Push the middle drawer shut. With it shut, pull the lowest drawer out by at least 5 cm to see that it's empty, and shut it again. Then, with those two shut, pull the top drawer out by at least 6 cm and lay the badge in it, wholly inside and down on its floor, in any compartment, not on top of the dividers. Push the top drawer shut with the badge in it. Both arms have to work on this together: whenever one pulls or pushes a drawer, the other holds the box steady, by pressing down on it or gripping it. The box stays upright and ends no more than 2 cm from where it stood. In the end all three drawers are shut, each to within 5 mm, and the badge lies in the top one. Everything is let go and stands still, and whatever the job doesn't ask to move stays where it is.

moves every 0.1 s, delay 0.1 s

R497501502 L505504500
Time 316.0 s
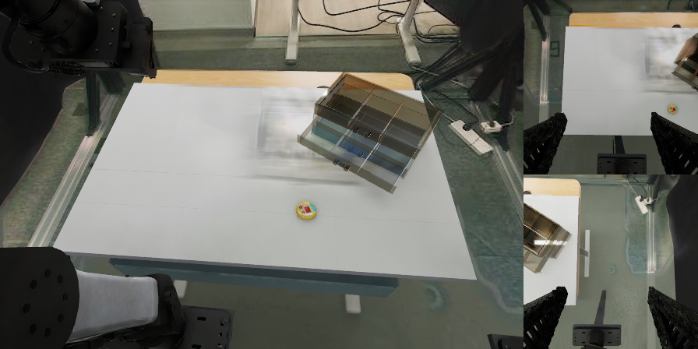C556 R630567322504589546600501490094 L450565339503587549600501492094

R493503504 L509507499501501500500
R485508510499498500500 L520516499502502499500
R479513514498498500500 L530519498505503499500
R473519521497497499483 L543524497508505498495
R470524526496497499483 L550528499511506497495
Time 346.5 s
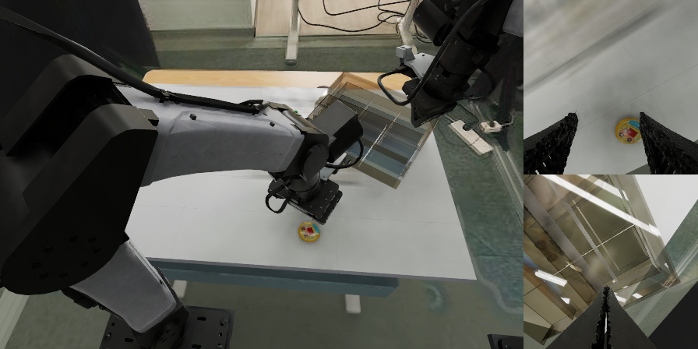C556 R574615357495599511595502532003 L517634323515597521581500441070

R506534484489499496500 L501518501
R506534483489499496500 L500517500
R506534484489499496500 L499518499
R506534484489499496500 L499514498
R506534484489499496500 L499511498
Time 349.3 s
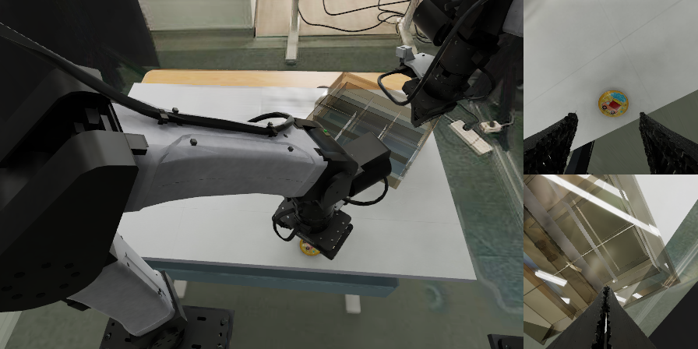C556 R574615357495599511595502532003 L517632305506599510579501439070

R506534484489499496500 L500483494
R506534484489499496500 L500483494
R506534484489499496500 L500483494
R506534484489499496500 L500486495
R506534484489499496500 L498492496
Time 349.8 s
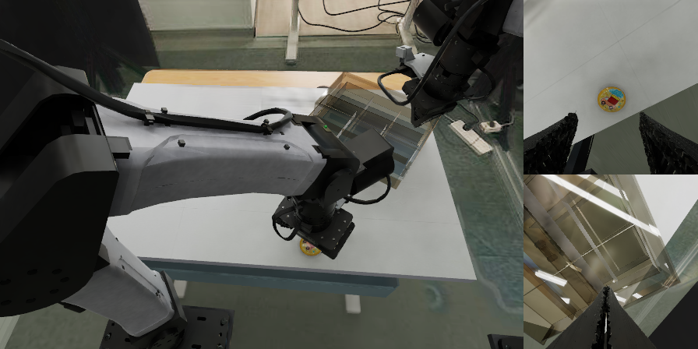C556 R574615357495599511595502532003 L518629305507599510580500440070

R506534483489499496500 L497498497
R506534484489499496500 L498501498
R506534484489499496500
R506534484489499496500
R506534483489499496500
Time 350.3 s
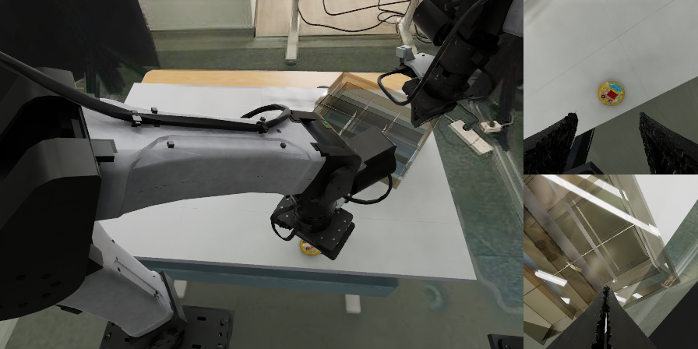C556 R574615357495599511595502532003 L517628304506599509580500441070

R506534483489499496500
R506534484489499496500 L504507502
R506534484489499496500 L506513503
R506534484489499496500 L507522503
R506534484489499496500 L507531504
R506534484489499496500 L505533503
R506534484489499496500 L502530502
R506534484489499496500 L503525502
R506534483489499496500 L503523502
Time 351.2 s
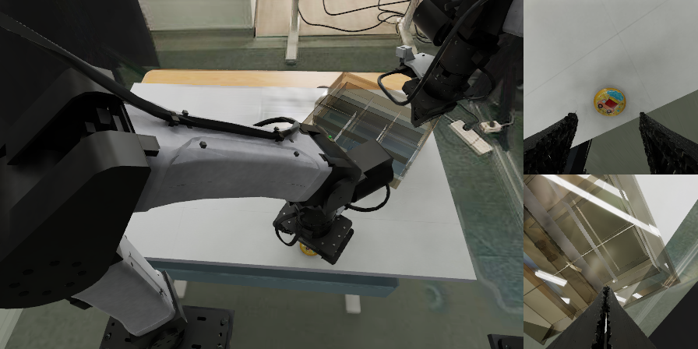C556 R574615357495599511595502532003 L518634304505600508580501440070

R506534484489499496500 L501523501
R506534484489499496500 L500523501
R506534484489499496500 L499520500
R506534484489499496500 L500516501
R506534484489499496500 L499514500
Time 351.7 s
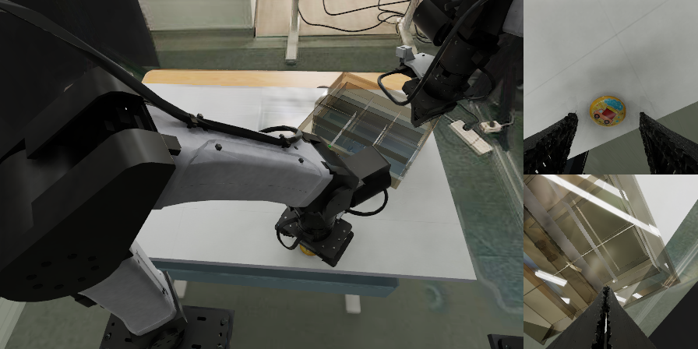C556 R574615357495599511595502532003 L519637304506599509580500440070

R506534484489499496500 L498513500
R506534484489499496500 L497513500
R506534484489499496500 L497513500
R506534484489499496500 L497511500
R506534484489499496500 L499506501
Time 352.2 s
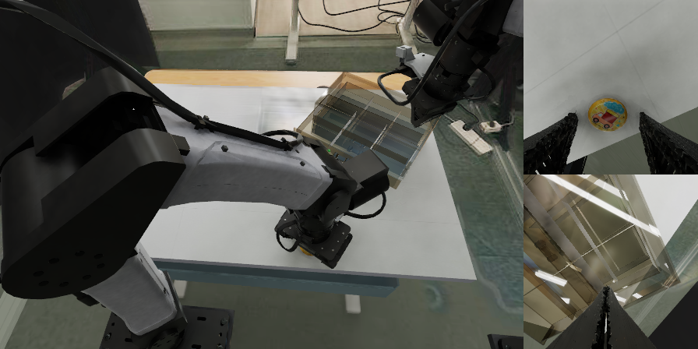C556 R574615357495599511595502532003 L518640304506599508580500440070

R506534483489499496500 L500504501
R506534484489499496500 L500504501
R506534484489499496500 L500504501500500500465
R506534484489499496500 L500504501500500500465
R506534484489499496500 L499504500500500501481
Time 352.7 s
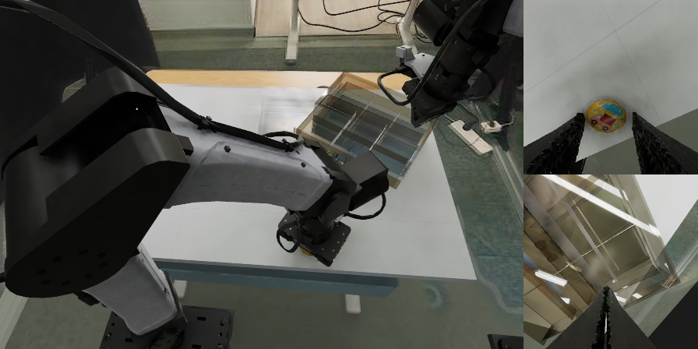C556 R574615357495599511595502532003 L519640304507599508580500440048

R506534483489499496500 L498504500500500501494
R506534484489499496500 L498503500500500501494
R506534484489499496500 L498503500500500501494
R506534484489499496500 L498498500500500501504
R506534484489499496500 L498493500
R506534484489499496500 L498483500
R506534484489499496500 L499472501
R506534484489499496500 L499461509
R506534484489499496500 L500453518
R506534484489499496500 L499446529
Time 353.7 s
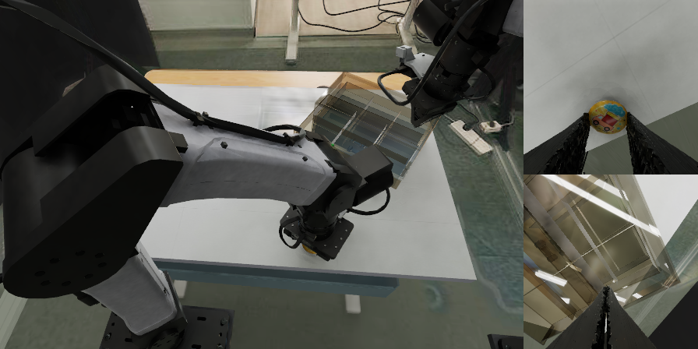C556 R574615357495599511595502532003 L520636305507599509580500440042

R506534484489499496500 L494443539501501500500
R506534483489499496500 L492443544501502500500
R506534484489499496500 L491446544500503501500
R506534484489499496500 L492454545499504503500
R506534484489499496500 L494459545498504504500
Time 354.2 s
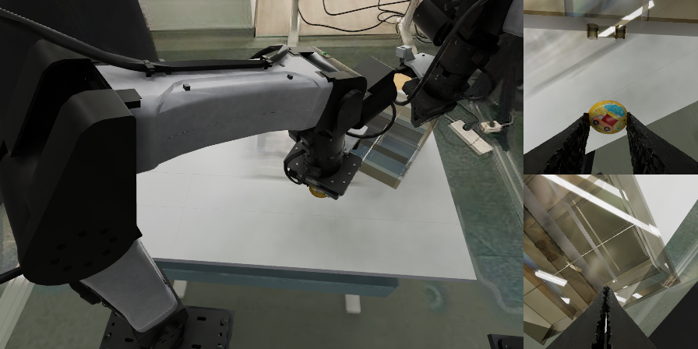C556 R574615357495599511595502532003 L523616325512598515582499443042

R506534484489499496500 L496464547498504503500
R506534484489499496500 L497467548498504503500
R506534484489499496500 L499475547497504502500
R506534484489499496500 L501482545497504502500
R506534484489499496500 L501492535496503503500
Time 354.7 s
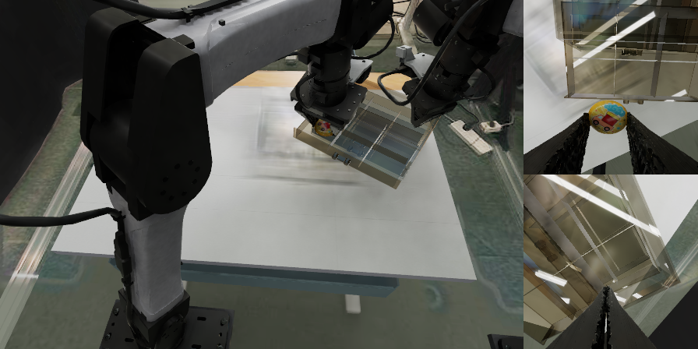C556 R574615357495599511595502532003 L527604349513597518582500442042

R506534484489499496500 L500497528496503503500
R506534484489499496500 L497500516496503502500
R506534484489499496500 L495500509496502502500
R506534484489499496500 L492497502497501501500
R506534484489499496500 L493494500
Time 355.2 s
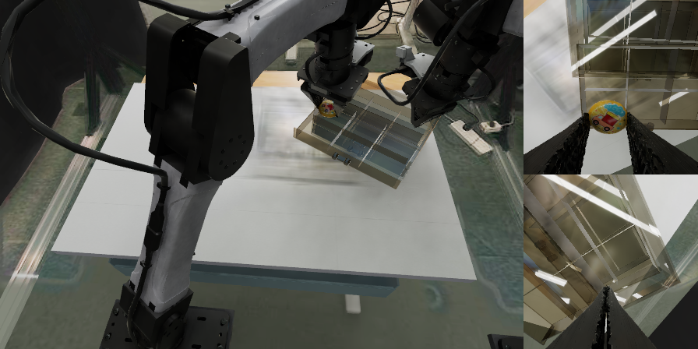C556 R574615357495599511595502532003 L530606360512598516580500440042

R506534484489499496500 L493493499
R506534484489499496500 L493493499
R506534484489499496500 L492493499
R506534484489499496500 L493493499
R506534484489499496500 L496495499
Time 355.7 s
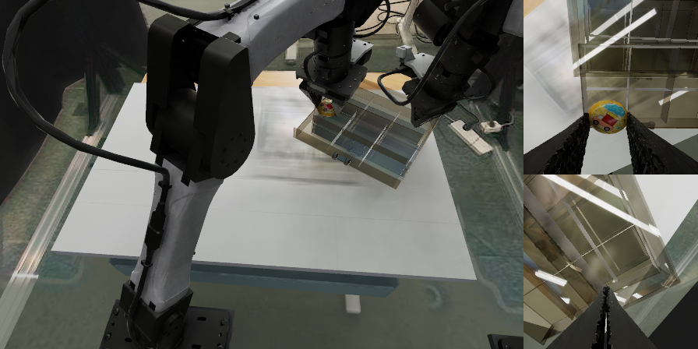C556 R574615357495599511595502532003 L529606360512598515580500440042

R506534484489499496500 L499496499
R506534484489499496500 L500497499
R506534484489499496500
R506534484489499496500
R506534484489499496500
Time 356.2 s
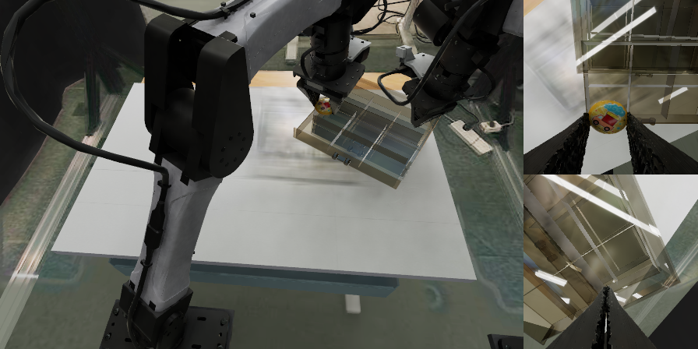C556 R574615357495599511595502532003 L528605360511598514580499440042

R506534484489499496500
R506534484489499496500 L500503499
R506534484489499496500 L499506497
R506534484489499496500 L498513495
R506534484489499496500 L497517494
R506534484489499496500 L500513498504501497500
R506534484489499496500 L504508503506501495500
R506534483489499496500 L507505507508501494500
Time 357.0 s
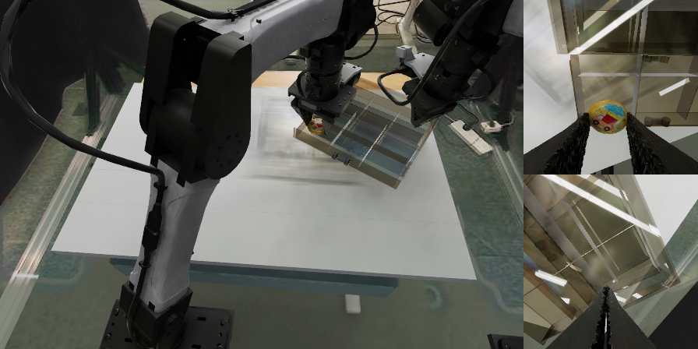C556 R574615357495599511595502532003 L525614355506600507580500440042

R506534483489499496500 L508505508507501495500
R506534484489499496500 L507504507507500495500
R506534484489499496500 L506507507506500496500
R506534484489499496500 L505511505505500497500
R506534484489499496500 L505512505504500497500
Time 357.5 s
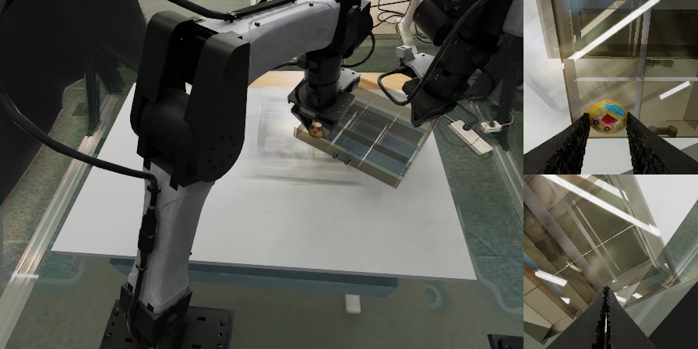C556 R574615357495599511595502532003 L525618356508599510580499439042

R506534484489499496500 L505509505504500497500
R506534484489499496500 L505508505504500497500
R506534484489499496500 L504505505504500497500
R506534483489499496500 L504502504504500498500
R506534484489499496500 L504500504504500498500
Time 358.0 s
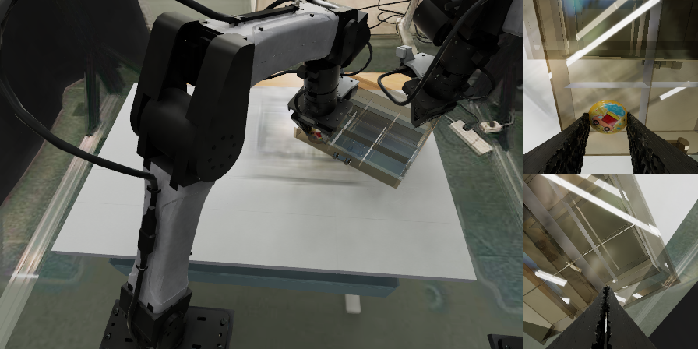C556 R574615357495599511595502532003 L525622356509599511580499439042

R506534484489499496500 L503499504504500498500
R506534484489499496500 L503499504503500498500
R506534484489499496500 L503499503503500498500
R506534484489499496500 L502499503503500498500
R506534483489499496500 L501499502
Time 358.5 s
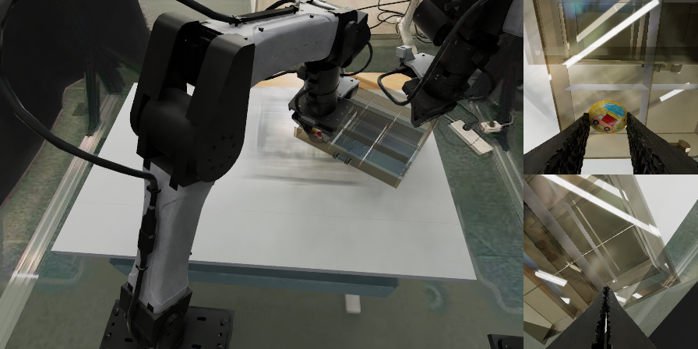C556 R574615357495599511595502532003 L526622357510599512580499439042

R506534484489499496500
R506534484489499496500
R506534484489499496500
R506534484489499496500
R506534484489499496500
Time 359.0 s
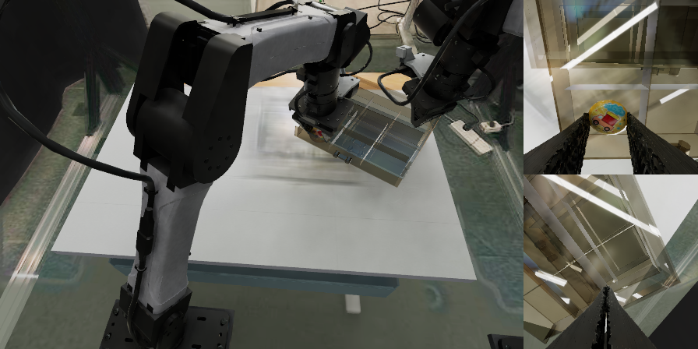C556 R574615357495599511595502532003 L526622357511598514580499439042

R506534484489499496500
R506534484489499496500 L500499499500500501514
R506534484489499496500 L500499499500500501506
R506534484489499496500
R506534483489499496500
R506534484489499496500
